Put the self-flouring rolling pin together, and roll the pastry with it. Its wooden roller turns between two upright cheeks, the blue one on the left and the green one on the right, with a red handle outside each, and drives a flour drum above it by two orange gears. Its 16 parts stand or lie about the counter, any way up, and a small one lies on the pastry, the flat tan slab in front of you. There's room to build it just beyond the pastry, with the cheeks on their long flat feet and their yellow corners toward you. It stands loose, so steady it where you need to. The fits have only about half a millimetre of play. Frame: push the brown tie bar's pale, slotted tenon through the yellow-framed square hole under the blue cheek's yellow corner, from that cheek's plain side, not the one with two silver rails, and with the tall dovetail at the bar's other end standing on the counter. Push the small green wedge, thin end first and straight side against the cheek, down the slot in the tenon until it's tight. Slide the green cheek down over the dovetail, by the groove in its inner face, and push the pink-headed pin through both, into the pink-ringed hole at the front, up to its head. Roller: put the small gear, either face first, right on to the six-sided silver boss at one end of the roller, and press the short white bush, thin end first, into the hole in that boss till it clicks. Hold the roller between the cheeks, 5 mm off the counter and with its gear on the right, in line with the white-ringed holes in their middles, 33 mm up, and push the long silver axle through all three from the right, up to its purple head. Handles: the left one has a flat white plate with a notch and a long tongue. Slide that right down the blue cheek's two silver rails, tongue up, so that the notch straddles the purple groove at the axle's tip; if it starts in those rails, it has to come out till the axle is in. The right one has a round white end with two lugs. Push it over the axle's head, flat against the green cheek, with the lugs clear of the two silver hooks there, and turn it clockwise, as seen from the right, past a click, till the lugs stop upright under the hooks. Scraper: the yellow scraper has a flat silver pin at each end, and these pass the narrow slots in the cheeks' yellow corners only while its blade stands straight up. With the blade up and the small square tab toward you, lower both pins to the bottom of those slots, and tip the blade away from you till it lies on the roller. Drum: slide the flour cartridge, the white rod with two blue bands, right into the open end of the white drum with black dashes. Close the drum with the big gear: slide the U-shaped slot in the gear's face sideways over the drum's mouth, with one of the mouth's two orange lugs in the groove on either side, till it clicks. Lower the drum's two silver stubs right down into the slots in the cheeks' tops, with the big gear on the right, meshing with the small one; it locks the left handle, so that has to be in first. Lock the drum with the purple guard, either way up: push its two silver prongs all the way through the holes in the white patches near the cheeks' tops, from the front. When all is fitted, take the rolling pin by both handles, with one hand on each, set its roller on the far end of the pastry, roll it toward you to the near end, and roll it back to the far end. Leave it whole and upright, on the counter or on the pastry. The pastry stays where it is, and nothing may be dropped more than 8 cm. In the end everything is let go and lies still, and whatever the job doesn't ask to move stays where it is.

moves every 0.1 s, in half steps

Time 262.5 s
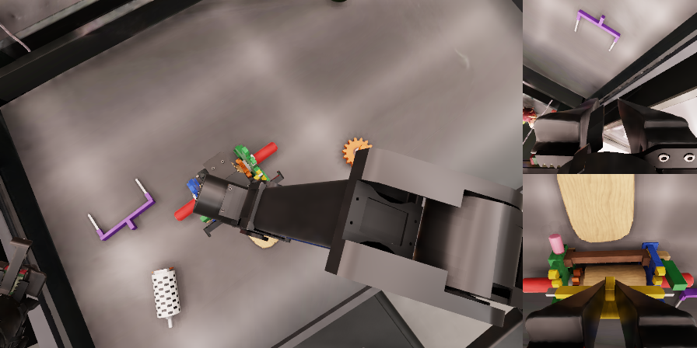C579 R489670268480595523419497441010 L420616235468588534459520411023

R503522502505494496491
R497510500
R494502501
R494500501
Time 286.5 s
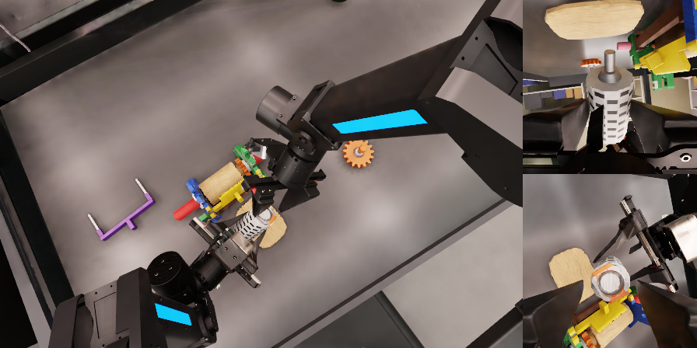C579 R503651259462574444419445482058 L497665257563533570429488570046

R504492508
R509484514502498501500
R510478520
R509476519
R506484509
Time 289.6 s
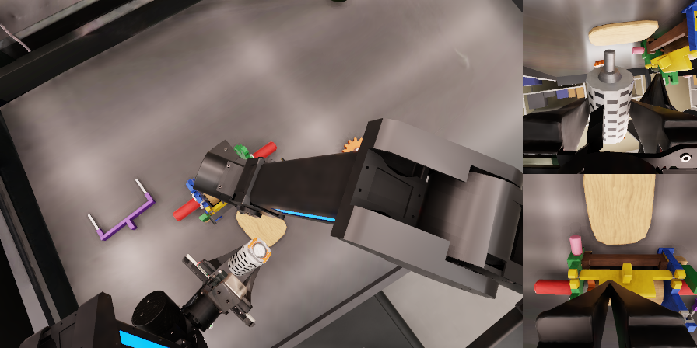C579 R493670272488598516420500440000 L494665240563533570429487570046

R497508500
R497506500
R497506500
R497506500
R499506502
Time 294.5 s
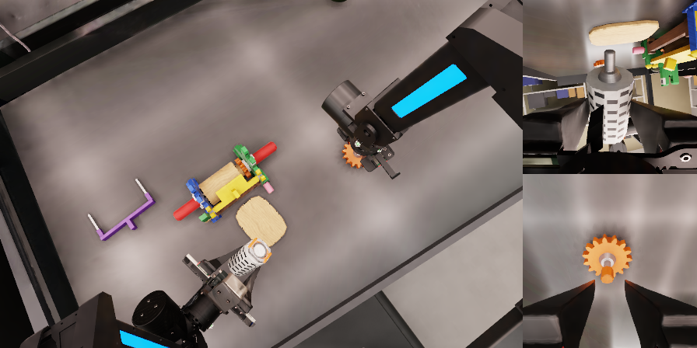C579 R553672295520597515444499583032 L494665240563533570429488570046

R507498498
R506498499
hold
hold
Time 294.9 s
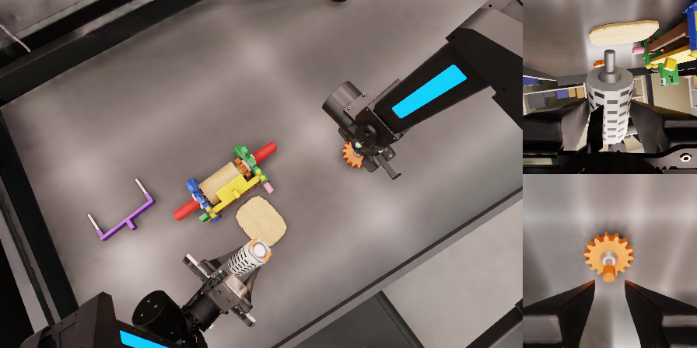C579 R554672295521597515445499583032 L494665240563533570429488570046

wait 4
R500506500
R500514500
R502526504
R506536505
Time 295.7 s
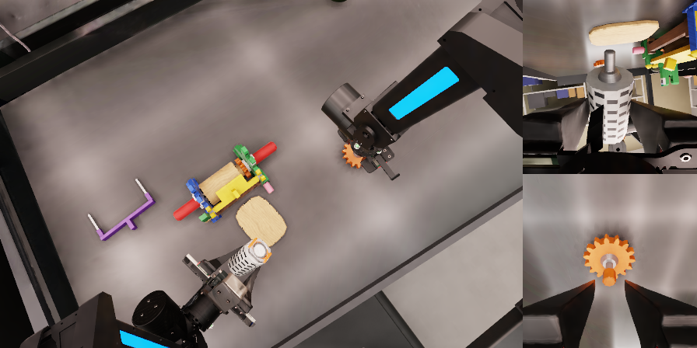C579 R554674295521597515445499583032 L494665240563533570429488570046

R508534506
R508530506
R504522505
R502516504
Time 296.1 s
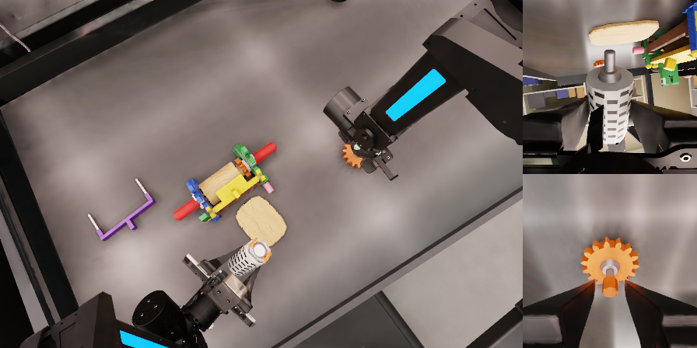C579 R555679296521597515445499584032 L494665240563533570429488570046

R500508503
R502504501
R500504500
R500504500
R500504500
hold
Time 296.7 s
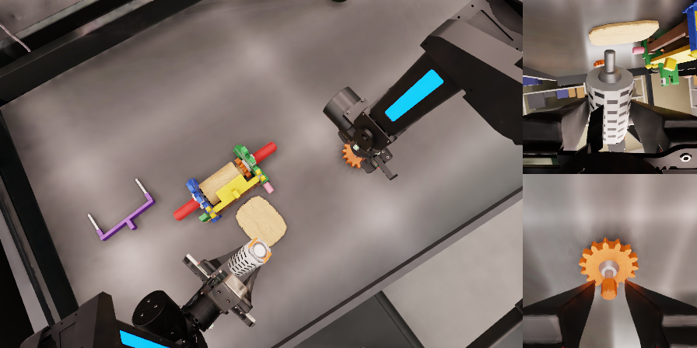C579 R555680296521597515445499584032 L494665240563533570429488570046

hold
hold
hold
R500500500500498500468
R500500500500498500468
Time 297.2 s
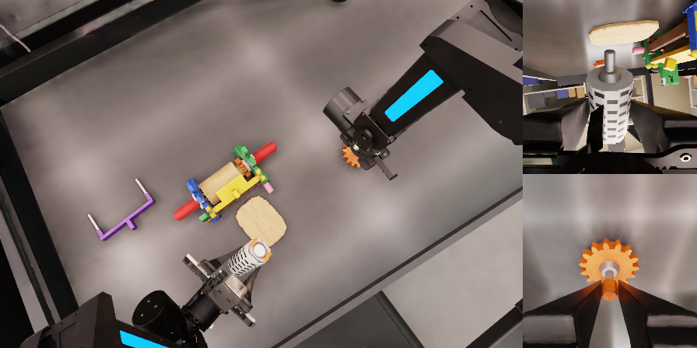C579 R555680297521597515445499583017 L494665240563533570429488570046

R500500500500500500483
R501500498500500500485
R501500498500500500485
R501500498500500500485
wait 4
R500492500
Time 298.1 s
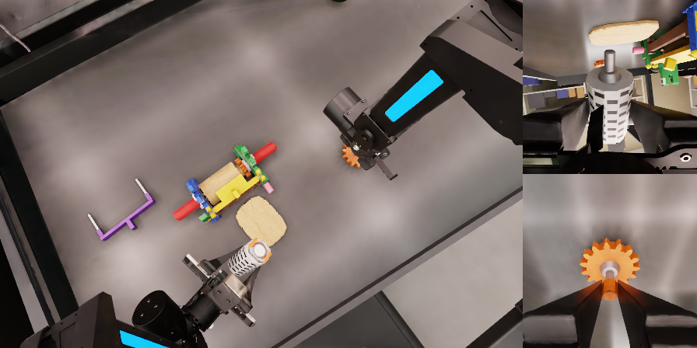C579 R556680296521597515444499583016 L494665240563533570429488570046

R500484500
R500468493493498500490
R497456490489496502490
R501460461468490506490
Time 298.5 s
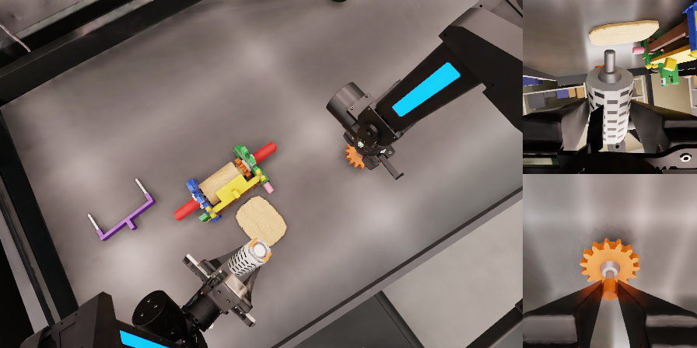C579 R556674294520597510443503582016 L494665240563533570429488570046

R509470434451484509490
R510468406433482517490
R505460389421480523490
R493440388417484535490
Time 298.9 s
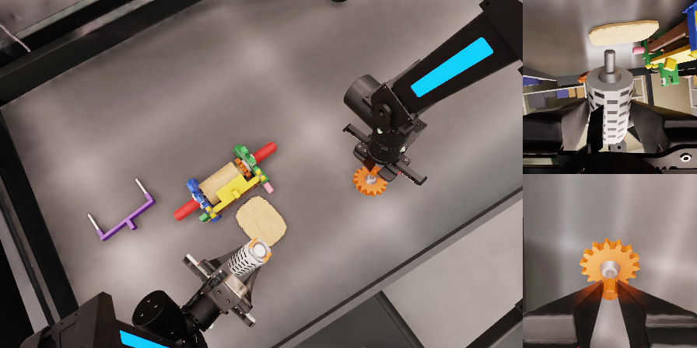C579 R558668278510595470433529568016 L494665240563533570429488570046

R485424389418490541490
R472400403422500549490
R461384414424508556490
R451366439430520561490
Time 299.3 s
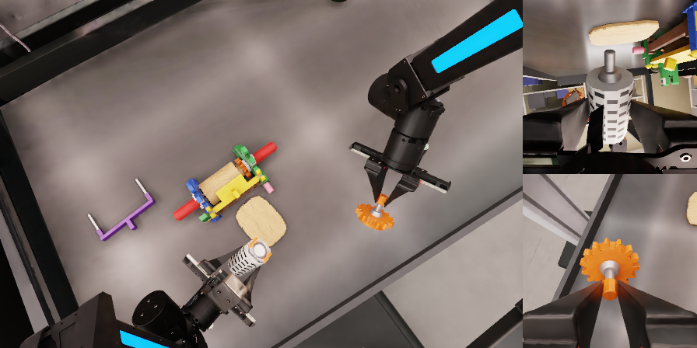C579 R554651262484570430423535553016 L494665240563533570429488570046

R444356458436528562490
R436348492446540562490
R433344517452550562490
R437358545462558554490
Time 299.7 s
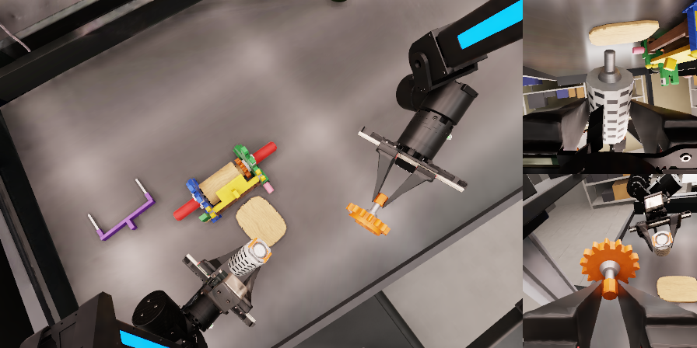C579 R545627262445532423425523562016 L494665240563533570429488570046

R442370562470560545490
R456404560480550530490
R468430551486538519490
R483462530493522510490
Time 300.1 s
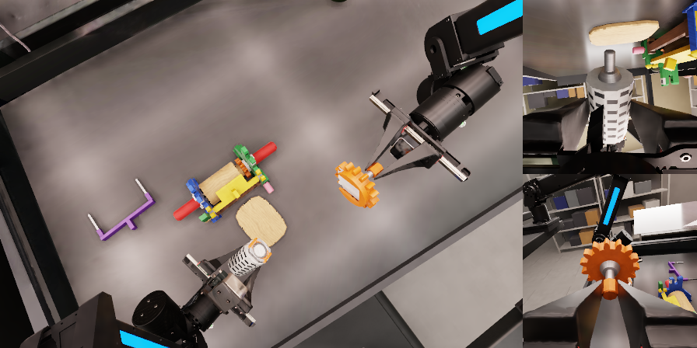C579 R538613270423512438440518578016 L494665240563533570429488570046

R490478517495512504490
R493486510494506501490
R493486510494506501490
R494488508494506501490
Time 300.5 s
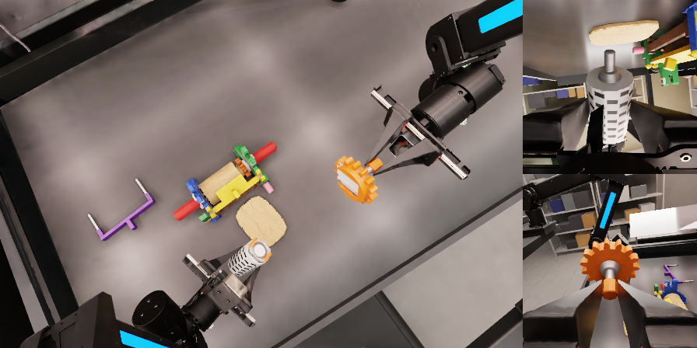C579 R538611271421511439441517579016 L494665240563533570429488570046

R494488508494506501490
R495492506
R498496503
hold
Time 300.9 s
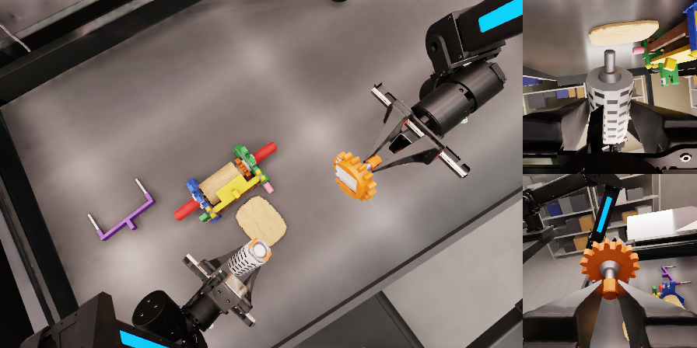C579 R537610272420510441443519580016 L494665240563533570429488570046

hold
hold
R500508490509494502490 L501504516497500500490
R501518478518488506490 L502506534
R499538464538476513490 L504504558
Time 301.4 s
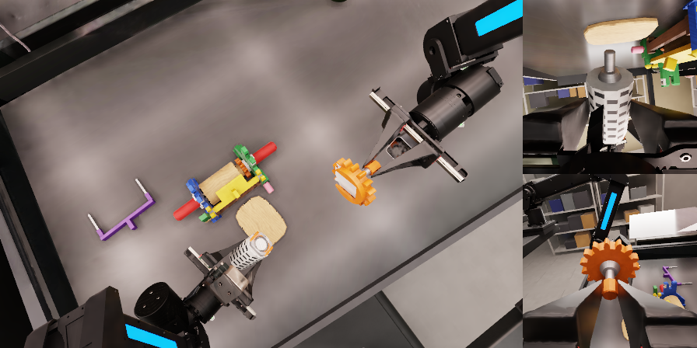C579 R537612270421511439441515579016 L495665243564532569430488571046

R499554457556470519490 L504502575
R500570460569464524490 L505500568496496499490
R498578466576462529490 L502500554496494499490
R493580475579462531490 L499502529497494500490
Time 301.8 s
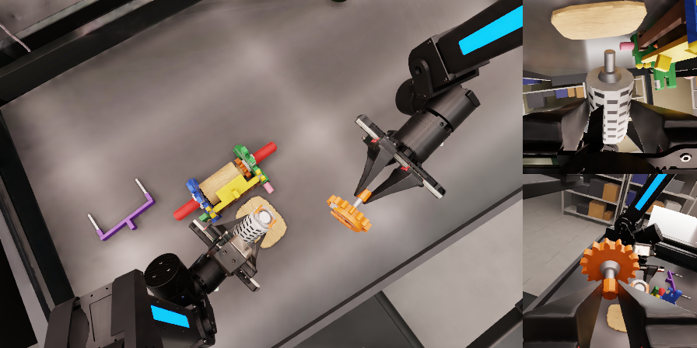C579 R537625261434528430425474561016 L497665256564533569430489571046

R492580484581462532490 L496502512
R486578499581462532490 L494502505
R480576507581462532490 L494502505
R473568517582462533490 L494502505
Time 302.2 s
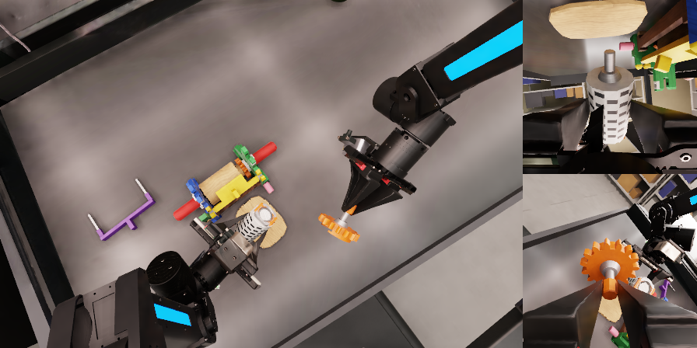C579 R535639258444549433423440521016 L497665256564533569430489570046

R467562525583462536490 L494502505
R458552536583464536490 L495502504
R453546540584464537490
R443532547586466539490
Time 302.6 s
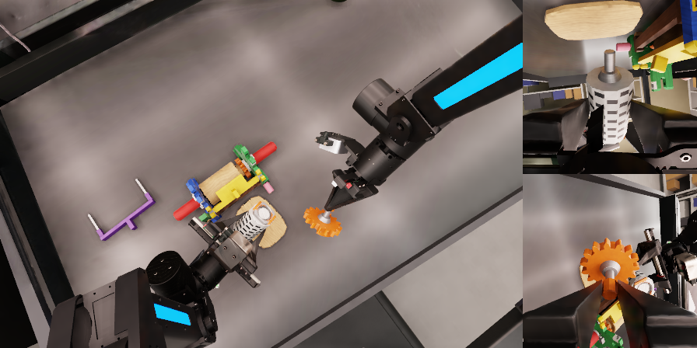C579 R530649261446567448437427472016 L496665257563533570429488569046

R435520551585468540490
R428504554582470541490
R426492553582472541490
R431488543567478534490
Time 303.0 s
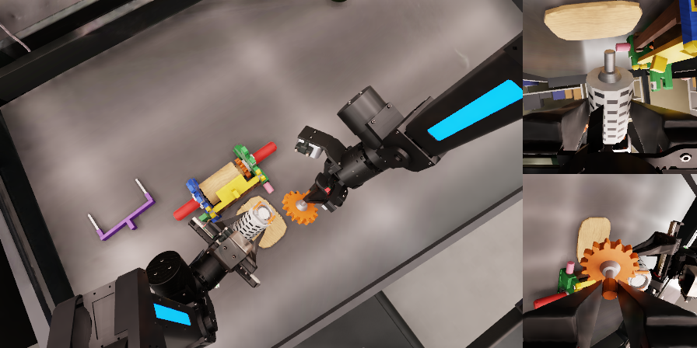C579 R520652267440574469460439431016 L496665257563533570429488569046

R437490535553484529490
R453496523533492519490
R468502513518498513490
R479498512511500508490
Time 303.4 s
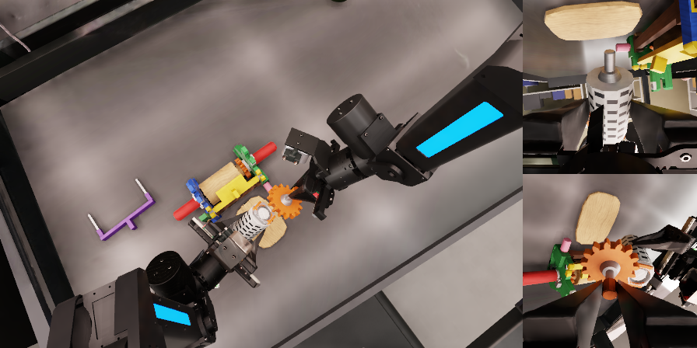C579 R515653268436573477469448421016 L496665257563533570429488569046

R482492514510500510490
R484490515508500509490
R485490514508500509490
R486490512507500508490
